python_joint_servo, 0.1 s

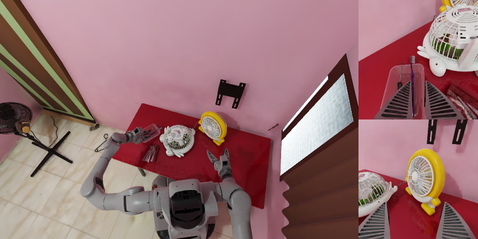R joints -144 3 10 -165 4 -25 6, 349 -264 175, 92 0 -40, 1 -100 3, 119. L joints 49 69 29 -103 -30 27 -45, 578 220 92, 43 -55 -71, -87 -46 -18, 26. Camera -181 22 1410, 55 -4 -83, -11 -99 -3
right.servo_j([-2.513, 0.058, 0.169, -2.887, 0.072, -0.433, 0.113])
right.gripper.move(0.119)
left.servo_j([0.849, 1.197, 0.513, -1.802, -0.531, 0.471, -0.781])
left.gripper.move(0.026)

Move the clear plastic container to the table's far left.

left.servo_j([0.903, 1.209, 0.516, -1.882, -0.511, 0.496, -0.685])
left.gripper.move(0.029)
